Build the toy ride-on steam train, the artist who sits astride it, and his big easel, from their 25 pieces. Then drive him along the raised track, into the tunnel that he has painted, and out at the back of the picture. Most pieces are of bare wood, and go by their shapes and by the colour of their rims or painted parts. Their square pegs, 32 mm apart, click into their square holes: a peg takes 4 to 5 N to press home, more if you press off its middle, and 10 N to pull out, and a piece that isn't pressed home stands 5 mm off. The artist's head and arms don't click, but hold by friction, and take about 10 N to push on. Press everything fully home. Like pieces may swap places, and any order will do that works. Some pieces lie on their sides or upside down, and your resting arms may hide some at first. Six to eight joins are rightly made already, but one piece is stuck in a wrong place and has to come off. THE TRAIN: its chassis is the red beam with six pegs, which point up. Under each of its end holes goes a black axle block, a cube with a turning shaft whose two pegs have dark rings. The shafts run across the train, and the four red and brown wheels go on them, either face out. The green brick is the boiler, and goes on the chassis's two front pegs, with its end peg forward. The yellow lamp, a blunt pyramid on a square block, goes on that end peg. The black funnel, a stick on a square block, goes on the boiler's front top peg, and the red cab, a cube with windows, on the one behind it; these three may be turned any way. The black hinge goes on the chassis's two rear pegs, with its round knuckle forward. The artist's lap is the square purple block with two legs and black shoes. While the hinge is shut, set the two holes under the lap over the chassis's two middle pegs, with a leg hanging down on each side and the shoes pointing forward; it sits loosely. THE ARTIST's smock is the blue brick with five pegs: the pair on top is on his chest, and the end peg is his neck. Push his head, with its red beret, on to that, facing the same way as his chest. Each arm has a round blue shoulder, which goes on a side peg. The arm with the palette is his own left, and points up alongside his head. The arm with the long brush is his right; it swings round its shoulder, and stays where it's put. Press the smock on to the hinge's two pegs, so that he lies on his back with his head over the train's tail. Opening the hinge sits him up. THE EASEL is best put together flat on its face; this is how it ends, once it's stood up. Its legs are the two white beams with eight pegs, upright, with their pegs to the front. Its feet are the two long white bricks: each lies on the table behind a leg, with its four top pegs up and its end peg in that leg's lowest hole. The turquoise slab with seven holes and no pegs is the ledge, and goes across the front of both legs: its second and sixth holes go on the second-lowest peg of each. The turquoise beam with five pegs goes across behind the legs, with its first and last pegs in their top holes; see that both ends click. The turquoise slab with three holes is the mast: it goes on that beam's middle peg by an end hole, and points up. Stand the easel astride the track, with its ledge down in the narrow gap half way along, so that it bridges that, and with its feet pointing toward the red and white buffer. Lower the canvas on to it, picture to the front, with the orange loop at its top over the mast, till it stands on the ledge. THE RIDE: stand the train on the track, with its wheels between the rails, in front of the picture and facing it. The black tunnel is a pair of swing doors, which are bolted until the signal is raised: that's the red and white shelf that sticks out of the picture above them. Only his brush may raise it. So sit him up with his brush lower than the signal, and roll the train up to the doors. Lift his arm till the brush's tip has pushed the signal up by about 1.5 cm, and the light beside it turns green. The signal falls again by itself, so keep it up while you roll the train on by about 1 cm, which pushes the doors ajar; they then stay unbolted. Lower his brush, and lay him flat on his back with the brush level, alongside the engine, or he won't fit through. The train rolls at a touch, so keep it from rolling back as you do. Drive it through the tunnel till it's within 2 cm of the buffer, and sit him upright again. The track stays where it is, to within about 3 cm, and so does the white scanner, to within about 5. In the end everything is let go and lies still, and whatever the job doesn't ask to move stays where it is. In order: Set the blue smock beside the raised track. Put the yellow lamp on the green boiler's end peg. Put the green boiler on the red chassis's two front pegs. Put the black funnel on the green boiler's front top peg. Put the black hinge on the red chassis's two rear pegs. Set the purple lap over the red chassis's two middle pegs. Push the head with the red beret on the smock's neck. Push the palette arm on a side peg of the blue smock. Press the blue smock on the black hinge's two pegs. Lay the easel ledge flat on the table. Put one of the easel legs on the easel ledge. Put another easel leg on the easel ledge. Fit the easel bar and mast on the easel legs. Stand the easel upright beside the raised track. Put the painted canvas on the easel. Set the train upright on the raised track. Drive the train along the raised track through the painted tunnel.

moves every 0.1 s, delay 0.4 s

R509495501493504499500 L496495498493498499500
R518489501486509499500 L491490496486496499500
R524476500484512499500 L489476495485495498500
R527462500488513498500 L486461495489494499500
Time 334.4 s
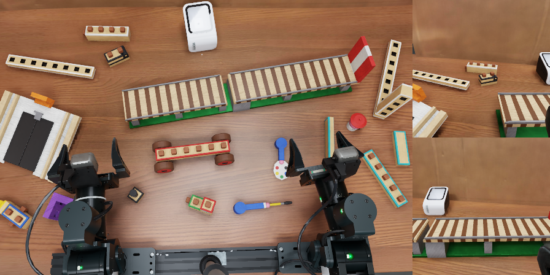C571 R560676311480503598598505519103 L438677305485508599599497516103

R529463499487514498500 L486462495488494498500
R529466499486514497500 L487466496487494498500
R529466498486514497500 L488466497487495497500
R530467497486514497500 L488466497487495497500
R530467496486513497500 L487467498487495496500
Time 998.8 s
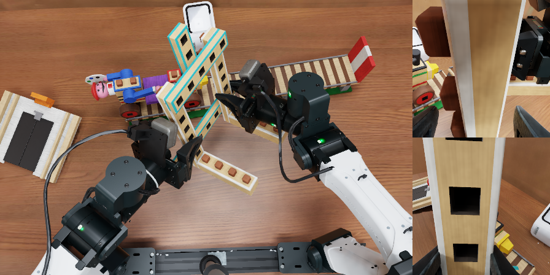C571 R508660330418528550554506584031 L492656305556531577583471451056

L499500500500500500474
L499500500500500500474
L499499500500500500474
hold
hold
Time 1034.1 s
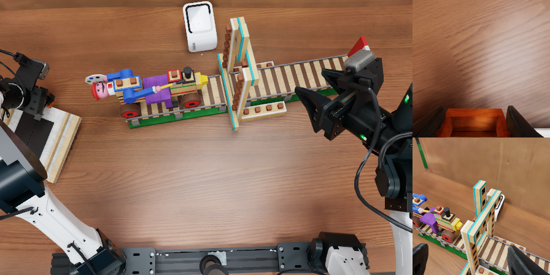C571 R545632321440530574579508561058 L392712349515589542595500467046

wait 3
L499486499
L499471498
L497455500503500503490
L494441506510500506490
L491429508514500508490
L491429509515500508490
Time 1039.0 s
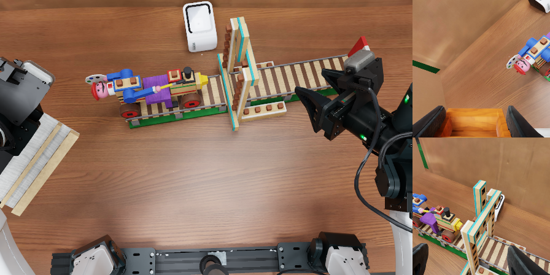C571 R545632321440530574579508561058 L432619306496559580575555463046

R489515507506489493500 L514507472500507512490
R486514507509487493500 L511519474497508513490
R485515507509487493500 L510523476496509513490
R485518505508486493500 L507527484496509514490
R484517503509486492500 L504531490496509514490
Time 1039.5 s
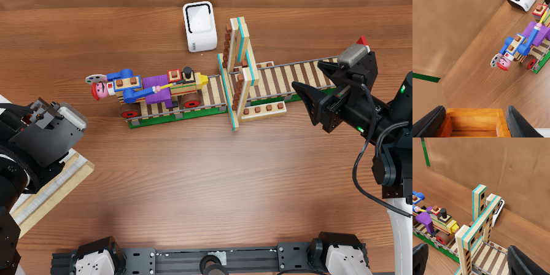C571 R543633325436528572575498567058 L442620295500558581563563455046

R484517503510486492500 L501534494496508514490
R484518502510486493486 L499533501498507513490
R485518501510486493486 L498532505500507512490
R485518500510486494493 L498533507500506511490
R487515499507489495500 L497522503501504509490
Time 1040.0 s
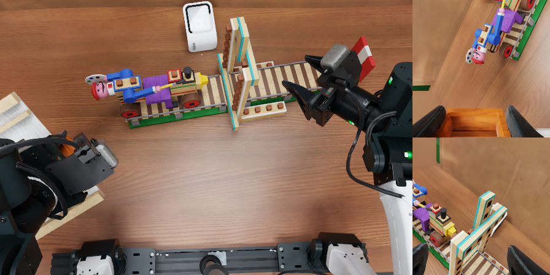C571 R539637328428525565563482576058 L447636290504568573547563438046

R485518497509487495500 L506515500498509506490
R483520497513485494500 L514512499496513504490
R481526496515483493500 L523513499492518502490
R480528495516482492500 L527517498489520500490
R480528493517481492500 L530511493487521497490
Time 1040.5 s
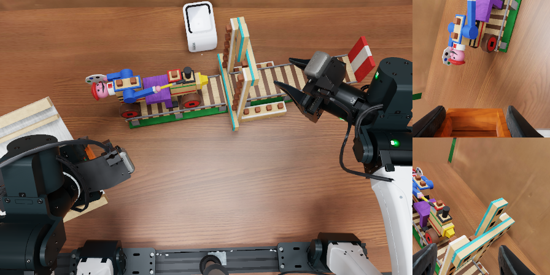C571 R535641330422522558551467580045 L449650293504574568536562430046

R480528491519481493500 L532503488488521496490
R481529489519481494500 L533486481489521493490
R482531486519481494500 L533469478492520491490
R483530485518482495500 L535458484498520489490
R484529485518483496500 L538454493504520488490
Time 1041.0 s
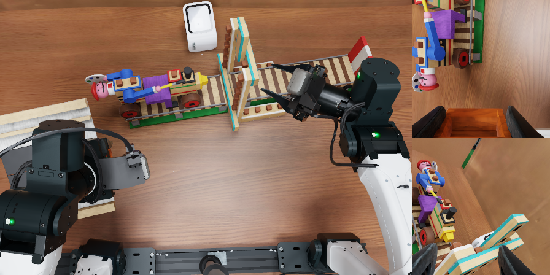C571 R528649330413517546530445578045 L458660292517587547517544412046

R487524486514486497500 L532461497506516489490
R488527485514486497500 L534468494504517489490
R487529484516485497500 L538472490502520489490
R489526486512488498500 L531476491502516490490
R489528484513487498500 L526493486498516494490
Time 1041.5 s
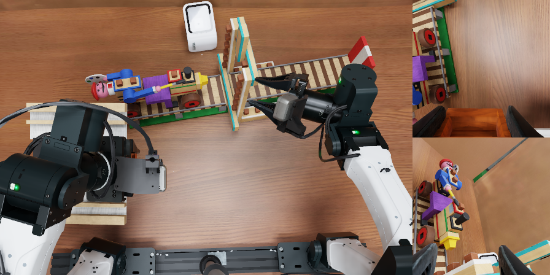C571 R523658327406513532512426566045 L471651289534589530498532405046

R489529482516486499500 L523506480494516497490
R491526483513488499500 L518506482495514498490
R491528481512488500500 L512518481492513500490
R491528480515487500500 L509525480490513502490
R492528481512488500500 L508524481490512502490
